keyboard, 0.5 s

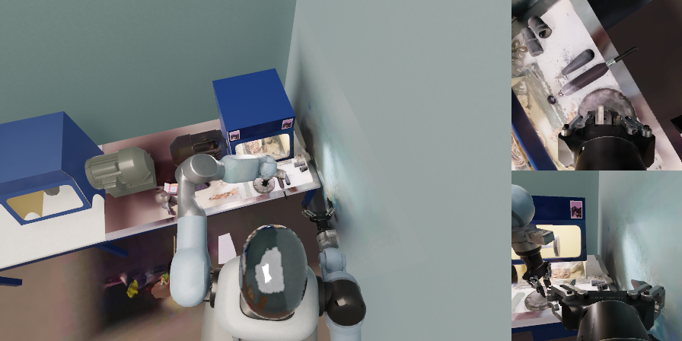R 274 1167 448, -8 24 97, 100 -2 8, 104. L 65 1324 597, 6 98 20, -27 21 -94, 25. Camera 1357, 0 89 45, 100 0 0

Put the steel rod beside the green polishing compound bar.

L> f4 w1 x25
